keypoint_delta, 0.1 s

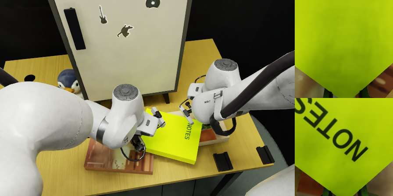R 223 862 501, -4 100 -2, -48 0 87, 32. L -46 858 403, 3 100 1, 48 0 -88, 33. Camera 954, 0 81 59, 100 0 0

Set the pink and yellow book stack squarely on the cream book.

R511499522500500504498501492 L541496506508501501496500504
